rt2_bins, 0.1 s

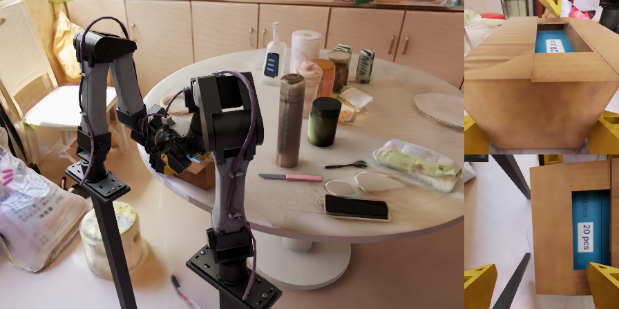R 142 13 105, -5 35 -94, 100 6 -3, 77. L 198 104 33, 10 -97 -20, -99 -10 0, 72. Camera -427 -637 730, 61 54 -57, 66 -75 0

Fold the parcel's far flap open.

0 139 130 128 131 128 128 47 128 128 128 128 128 128 101
